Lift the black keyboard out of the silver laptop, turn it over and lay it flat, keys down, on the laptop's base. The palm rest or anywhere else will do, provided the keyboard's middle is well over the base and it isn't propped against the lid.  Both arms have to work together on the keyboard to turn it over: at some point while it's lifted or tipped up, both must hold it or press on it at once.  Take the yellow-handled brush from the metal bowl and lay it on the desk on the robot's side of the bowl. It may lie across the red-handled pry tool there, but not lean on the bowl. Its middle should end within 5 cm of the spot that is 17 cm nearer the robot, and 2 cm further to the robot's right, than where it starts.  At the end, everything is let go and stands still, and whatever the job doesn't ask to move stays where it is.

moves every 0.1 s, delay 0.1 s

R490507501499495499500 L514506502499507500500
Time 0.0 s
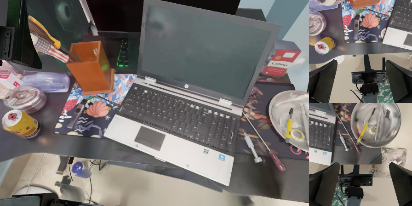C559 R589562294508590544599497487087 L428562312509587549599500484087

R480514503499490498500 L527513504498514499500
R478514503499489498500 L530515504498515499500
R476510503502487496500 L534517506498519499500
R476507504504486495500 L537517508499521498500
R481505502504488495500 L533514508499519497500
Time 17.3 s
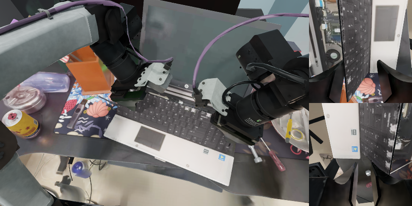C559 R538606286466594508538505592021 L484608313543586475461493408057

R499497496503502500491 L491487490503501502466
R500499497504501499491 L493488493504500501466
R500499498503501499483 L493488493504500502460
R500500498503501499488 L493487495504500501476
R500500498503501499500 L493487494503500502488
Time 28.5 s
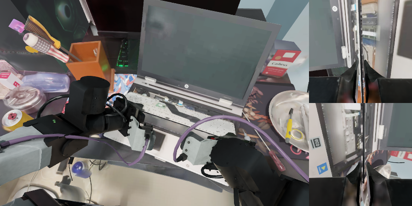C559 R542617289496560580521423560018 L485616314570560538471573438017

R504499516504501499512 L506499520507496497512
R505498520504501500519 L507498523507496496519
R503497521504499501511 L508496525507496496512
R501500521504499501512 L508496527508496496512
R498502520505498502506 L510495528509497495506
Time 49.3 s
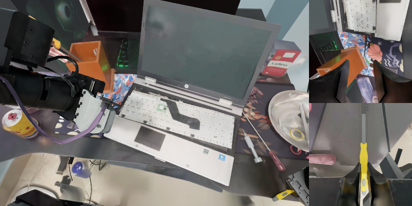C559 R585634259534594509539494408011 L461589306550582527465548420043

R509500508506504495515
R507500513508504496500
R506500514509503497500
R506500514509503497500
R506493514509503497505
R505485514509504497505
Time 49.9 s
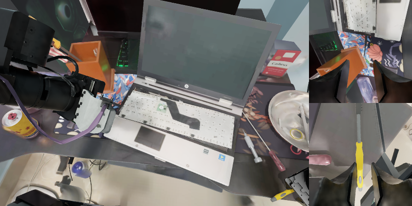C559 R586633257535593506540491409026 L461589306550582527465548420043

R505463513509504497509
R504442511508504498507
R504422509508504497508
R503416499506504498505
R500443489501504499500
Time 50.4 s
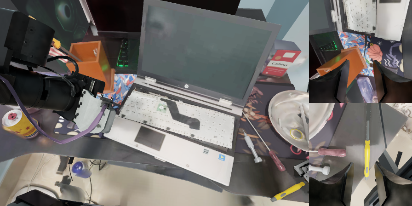C559 R587616263537592514540498408039 L461589306550582527465548420043

R499468484499504500500
R498485484498504500500
R500487490501504499500
R502486495503504498500
R502485498504504498500
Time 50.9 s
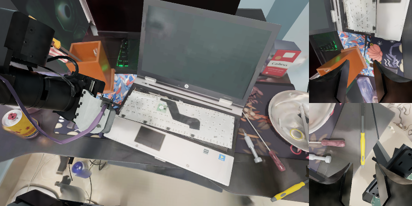C559 R587611260536593510540494408039 L461589306550582527465548420043

R503485499504504498500
R503485499505504498500
R503485500505504498500
R503485500505504498500
R503485500505504497500
R503485500505504497500
R503485500505504497500
R503485500505504497500
R503485500505504497500
R503486500505503497500
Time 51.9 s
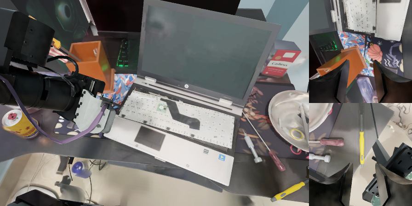C559 R586610259536593510538495408039 L461589306550582527465548420043

R504489501503503498500
R504495499
R503497500
R503498500
R503498500
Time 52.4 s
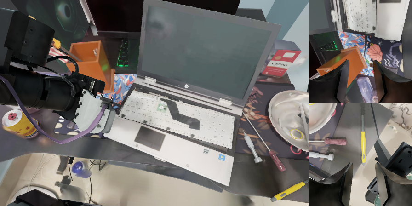C559 R586608260536592512537498407039 L461589306550582527465548420043

R503498500
R504498501
R504498501
R504498501
R504498501
R504498501
R504498501
R503499501
R502499500
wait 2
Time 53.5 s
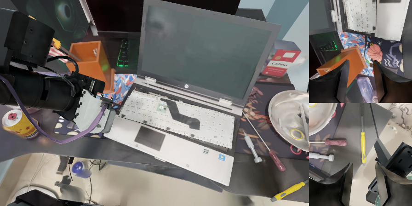C559 R587608260537592512536498407039 L461589306550582527465548420043

hold
hold
hold
hold
hold
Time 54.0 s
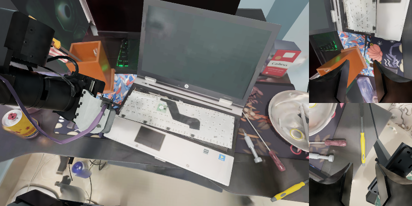C559 R587608260537592512536497407039 L461589306550582527465548420043

done
